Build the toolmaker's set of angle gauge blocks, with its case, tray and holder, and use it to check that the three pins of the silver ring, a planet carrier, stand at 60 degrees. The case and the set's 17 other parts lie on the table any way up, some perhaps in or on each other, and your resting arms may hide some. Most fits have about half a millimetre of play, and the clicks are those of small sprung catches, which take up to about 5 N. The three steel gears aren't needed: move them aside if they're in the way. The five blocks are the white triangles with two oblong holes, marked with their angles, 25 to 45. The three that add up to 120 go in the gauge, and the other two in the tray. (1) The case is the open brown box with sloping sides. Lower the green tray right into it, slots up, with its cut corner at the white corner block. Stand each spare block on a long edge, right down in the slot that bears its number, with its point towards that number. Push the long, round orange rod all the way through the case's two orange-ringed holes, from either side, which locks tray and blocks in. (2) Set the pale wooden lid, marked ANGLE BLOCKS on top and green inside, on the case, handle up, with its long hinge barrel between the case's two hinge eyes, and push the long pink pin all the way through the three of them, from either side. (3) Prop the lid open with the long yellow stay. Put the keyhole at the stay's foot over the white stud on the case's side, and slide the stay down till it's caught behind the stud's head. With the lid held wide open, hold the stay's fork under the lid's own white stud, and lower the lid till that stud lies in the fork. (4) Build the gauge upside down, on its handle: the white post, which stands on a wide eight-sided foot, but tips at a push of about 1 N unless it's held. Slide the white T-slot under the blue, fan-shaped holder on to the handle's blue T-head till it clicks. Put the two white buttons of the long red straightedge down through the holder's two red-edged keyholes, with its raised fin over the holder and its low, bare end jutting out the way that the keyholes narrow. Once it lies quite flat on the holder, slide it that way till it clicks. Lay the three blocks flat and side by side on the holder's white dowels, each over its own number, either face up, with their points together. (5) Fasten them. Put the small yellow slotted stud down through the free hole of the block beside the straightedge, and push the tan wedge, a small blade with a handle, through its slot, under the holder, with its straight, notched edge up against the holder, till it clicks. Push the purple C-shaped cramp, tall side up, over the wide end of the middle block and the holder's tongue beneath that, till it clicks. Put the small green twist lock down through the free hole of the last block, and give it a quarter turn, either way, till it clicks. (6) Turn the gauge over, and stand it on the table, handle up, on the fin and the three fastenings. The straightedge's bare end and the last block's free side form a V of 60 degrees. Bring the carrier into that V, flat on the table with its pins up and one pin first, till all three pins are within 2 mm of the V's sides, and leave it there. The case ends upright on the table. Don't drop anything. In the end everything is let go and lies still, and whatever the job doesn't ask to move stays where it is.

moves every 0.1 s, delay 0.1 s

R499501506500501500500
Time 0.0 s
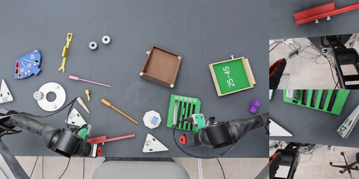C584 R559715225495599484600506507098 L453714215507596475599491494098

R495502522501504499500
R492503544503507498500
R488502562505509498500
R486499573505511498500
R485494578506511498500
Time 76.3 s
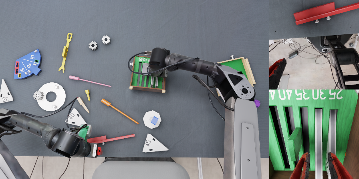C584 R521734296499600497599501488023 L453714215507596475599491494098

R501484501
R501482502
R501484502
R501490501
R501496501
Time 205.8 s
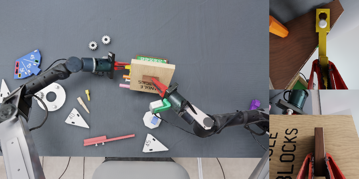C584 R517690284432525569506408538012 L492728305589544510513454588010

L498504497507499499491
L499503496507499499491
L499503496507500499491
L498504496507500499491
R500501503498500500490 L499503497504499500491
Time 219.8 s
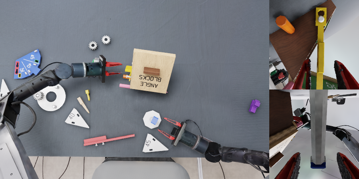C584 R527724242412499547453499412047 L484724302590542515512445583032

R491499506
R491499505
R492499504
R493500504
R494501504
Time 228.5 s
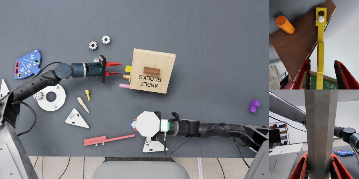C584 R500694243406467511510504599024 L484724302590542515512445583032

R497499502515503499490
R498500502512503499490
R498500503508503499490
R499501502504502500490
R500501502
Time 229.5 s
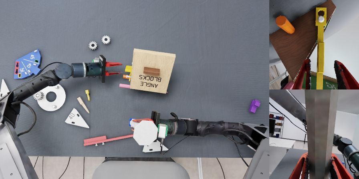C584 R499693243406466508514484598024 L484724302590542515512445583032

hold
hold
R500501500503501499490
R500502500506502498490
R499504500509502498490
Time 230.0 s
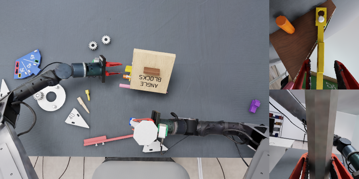C584 R499693243406467508516479597024 L484724302590542515512445583032

R499505500512503498490
R499505501515504497490
R499505501517505497490
R499506501519505496490
R498508502521506496490
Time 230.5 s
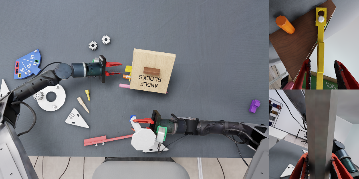C584 R498696243405469506521453586024 L484724302590542515512445583032

R498508503523506496490
R498509502524506496490
R498509502526506496490
R498509502527506495490
R498509503528507495490
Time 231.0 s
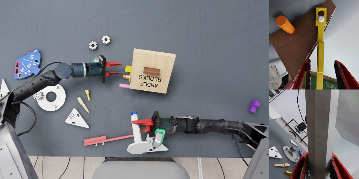C584 R498700243403475503524417550024 L484724302590542515512445583032

R498509504529506496490
R498511504530506496490
R498510504531506496490
R498510503530506496490
R499510504531505496490
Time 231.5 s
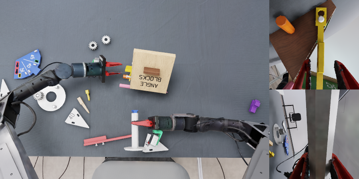C584 R498705245402481502519402492024 L484724302590542515512445583032

R499510504530505495490
R499510504531505496490
R499509504530504496490
R499510504530504496490
R499508504529504497490
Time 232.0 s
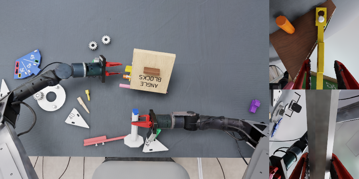C584 R498711246401489500509423437024 L484724302590542515512445583032

R499509504527503497490
R499509504526502496490
R499508504526502496490
R499507505525502497490
R499507505523502497490
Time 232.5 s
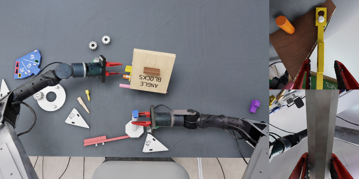C584 R498715248400495500502461408024 L484724302590542515512445583032

R499507504520502497490
R499506503518501498490
R499505503516501498490
R499504503514501498490
R500503502511500499490
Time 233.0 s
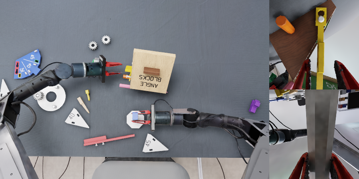C584 R498718249400499501499492400024 L484724302590542515512445583032

R500503502508500499490
R499501502504500499490
R499499501
R499499502
R499499501
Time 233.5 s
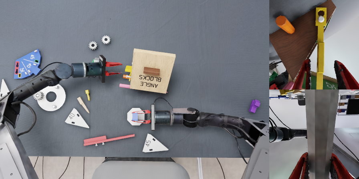C584 R498719249400500501499499400024 L484724302590542515512445583032

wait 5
R500502500
R500504499
R500505499500500501490
R500506498
R500505498
R500504498
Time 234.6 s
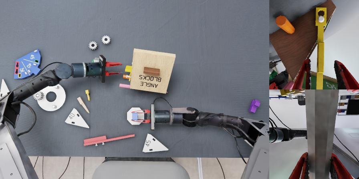C584 R498721250400500501499500400024 L484724302590542515512445583032

R500504498
R500505499
R501505499
R500504499
R500504498
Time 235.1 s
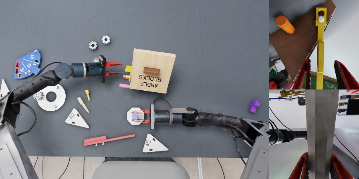C584 R498722250400500501499499400024 L484724302590542515512445583032

R500503498
R500503498
R501503498501500501490
R500503498
R500504499
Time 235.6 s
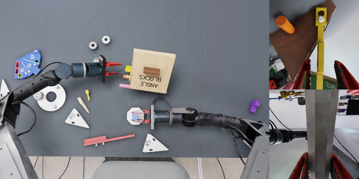C584 R497723249400499501499501400024 L484724302590542515512445583032

R500504499
R501505499
R501506499
R501507499
R501507500
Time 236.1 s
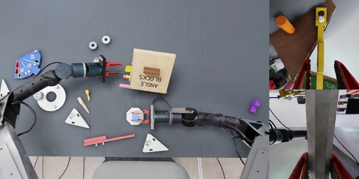C584 R497723249400498500500501400024 L484724302590542515512445583032

R501507500
R502506500
R502506500
R502507500
R502506500
R501505500
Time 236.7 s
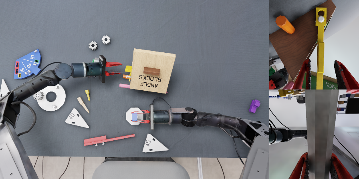C584 R497723249400498500500501400024 L484724302590542515512445583032

R501504500
R501504500
R501504500
R501503500
R501502500
R501502500
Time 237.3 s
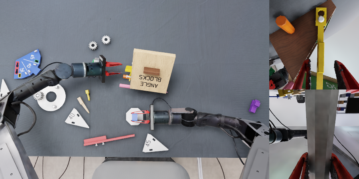C584 R497723249400497500500501400024 L484724302590542515512445583032

R501502500
R501502500
R501502500
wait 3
L498500499500501501500
L492503498501503504500
L482506498503505508500
L471510498504506511500
L460514499504506515500
L449518500504506519500
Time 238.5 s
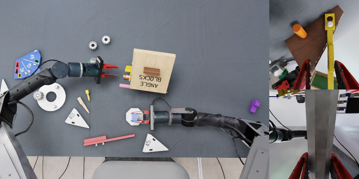C584 R497723249400497500500501400024 L475729299584554508529445579032

L439519501505506523500
L428519504504505526500
L419517506503503528500
L411514508503500530500
L406509508502498531500
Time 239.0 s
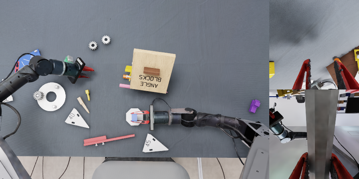C584 R497723248400497500500500400024 L440739300551586505559462571032

L404503507502496531500
L406496507502494529500
L412491505502493527500
L421487504502492524500
L436486501502493519500
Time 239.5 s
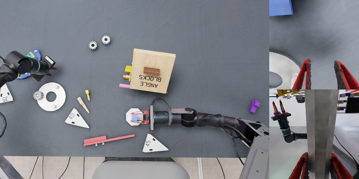C584 R497723248400497500500500400024 L396739302502600509565492576032

L452487500501494514500
L470491500501496509500
L487496501501498504500
L496499501
hold
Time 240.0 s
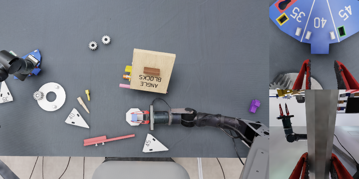C584 R497723248400497500500500400024 L383735302488599511561499579032

hold
hold
L498505501500500500520
L498511501500500500520
L499516500500500501510
L501518500
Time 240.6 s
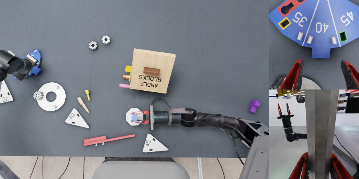C584 R497723248400497500500500400024 L381737303486598511560499580051

L503519500
L502512501
L502511500
L501511502
L501514501
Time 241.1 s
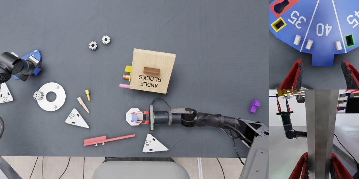C584 R497723248400497500500500400024 L380743303486598511560499580051

L501514501
L502512501
L502509501
L503507501
L502506501
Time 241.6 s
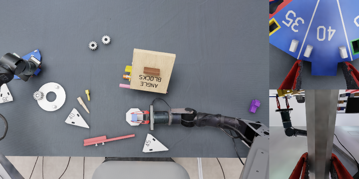C584 R497723248400497500500500400024 L380747304486598511560500580051

L502505500499501500460
L502503500499500500460
L503502500500500500464
L503502501500501500467
L503502500500501500467
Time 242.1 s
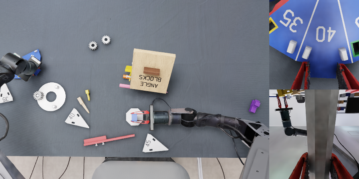C584 R497723248400497500500500400024 L380748304486598511560500580034

L503502500500500500467
L503498500
L502495500
L502489500
L500485500
L499482501
L495479502
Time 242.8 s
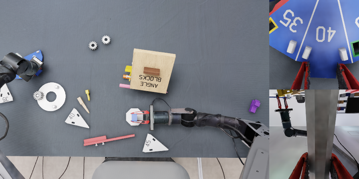C584 R497723248400497500500500400024 L382745303486599509561501579034

L495479502
L496480502
L496486502
L497491502
L497495500
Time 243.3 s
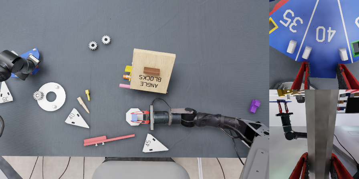C584 R497723248400497500500500400024 L381740304486598510561501579034

L497496500
L497496501
L497496501
L498497501
L498498500
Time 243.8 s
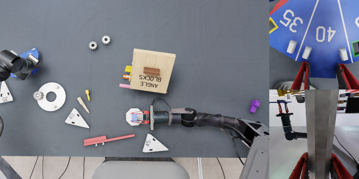C584 R497723248400497500500500400024 L381739304486598510561501579034

hold
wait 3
L502500500500501499490
L507498501500504499490
L514496502499509499490
L523494504499514498490
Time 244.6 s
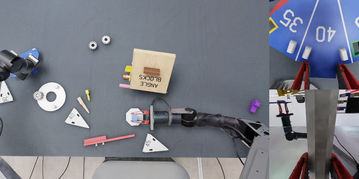C584 R497723248400497500500500400024 L383738304487599510565500576034

L531493504499518497490
L539491505499522497490
L545488504499525497490
L549486503499529496490
L553484501499532496490
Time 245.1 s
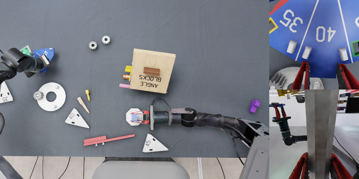C584 R497723248400497500500500400024 L400733304497599511589498545034

L554483498499534497490
L557481495500536497490
L558479492500538497490
L557478488500540497490
L556477485501540497490
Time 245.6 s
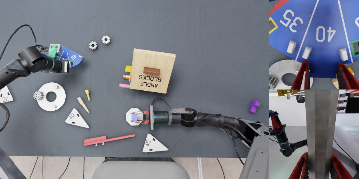C584 R497723248400497500500500400024 L425724299507599507598494482034

L553477481502541497490
L550477478502542497490
L547478475502542498490
L543479473502541498490
L540480471502541498490
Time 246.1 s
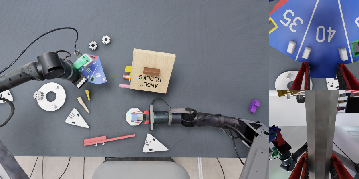C584 R497723248400497500500500400024 L448713287515599501559492420034

L535481470503539499490
L531482470503538499490
L527484470502537499490
L522486471502534499490
L519488472502531499490
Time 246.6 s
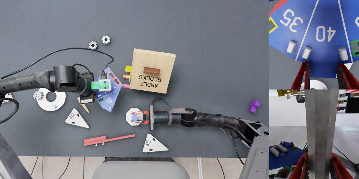C584 R497723248400497500500500400024 L461705272515599495497495400034

L515489474501528500490
L512491478501525500490
L510493481501521500490
L508495484501517500490
L506496488500513500490
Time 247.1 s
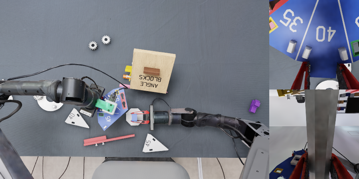C584 R497723248400497500500500400024 L465701262512599492457498410034

L505498493500508500490
L503499497500503500490
L503500498
L502500499
L502500499
L502501499
L502500499
hold
